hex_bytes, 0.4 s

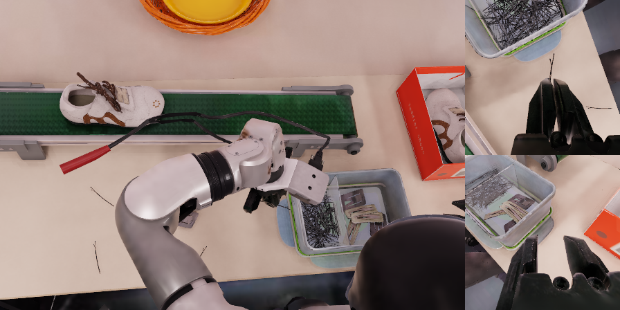R 469 748 251, -61 58 54, 68 2 74, 26. L 159 753 257, 27 95 -16, -37 -5 -93, 1. Camera 852, 11 91 40, 99 -12 0

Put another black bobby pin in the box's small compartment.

800800800800800800AF4B256B47C987C82B72AFFF
